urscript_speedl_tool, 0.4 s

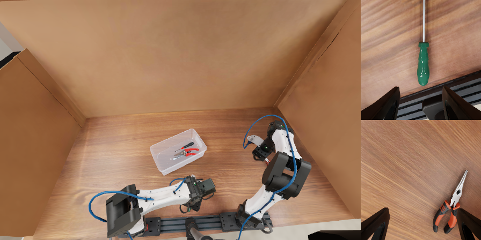R 431 794 367, 1 100 2, 77 -2 63, 71. L 22 826 132, -1 100 -1, 93 1 -37, 47. Camera 900, -2 78 62, 100 3 0

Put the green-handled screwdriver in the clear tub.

speedl(in_tool([-0.068, 0.059, 0.026, 0.01, 0.00, 0.26]), a=5) # right
rq_move(59) # right
speedl(in_tool([0.000, 0.000, 0.000, 0.00, 0.00, 0.00]), a=5) # left
rq_move(126) # left
